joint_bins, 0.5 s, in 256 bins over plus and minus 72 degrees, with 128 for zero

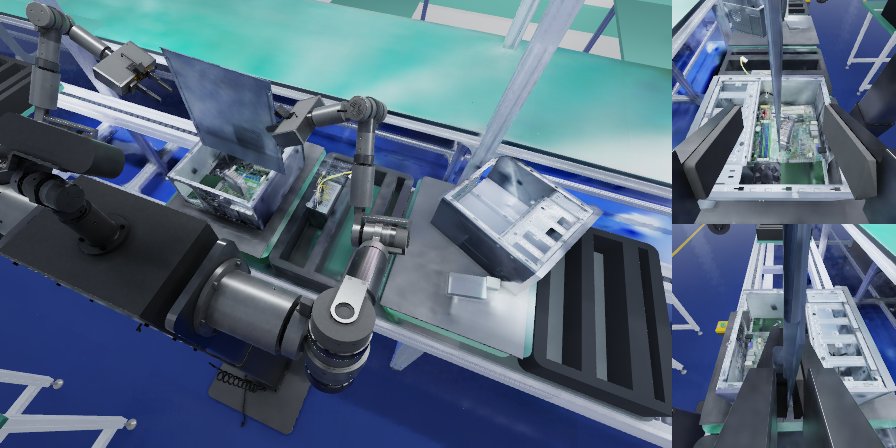R joints 159 -91 -102 -70 73 100 -41, 499 9 502, 2 87 -49, 100 -3 0, 2. L joints -140 -54 98 -89 -104 106 48, 498 380 518, -1 -86 -51, -100 1 -1, 45. Camera -98 -430 1130, 49 19 -85, 37 -93 0

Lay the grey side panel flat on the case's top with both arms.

129 127 127 131 128 128 126 0 128 128 128 127 128 127 127 143
